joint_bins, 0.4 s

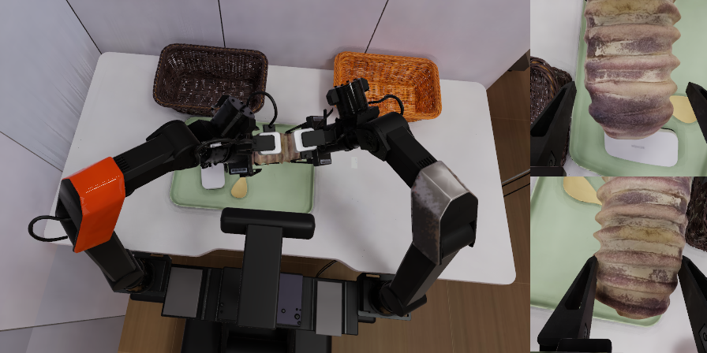R joints 31 106 -93 43 35 -72, 294 -42 171, 7 72 -69, 91 24 34, 58. L joints -47 101 -91 41 1 39, 279 38 172, 38 -44 -81, -92 -16 -35, 87. Camera -41 2 872, 34 1 -94, 9 -100 2

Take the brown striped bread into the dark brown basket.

128 128 128 127 128 128 47 129 130 127 128 126 129 88
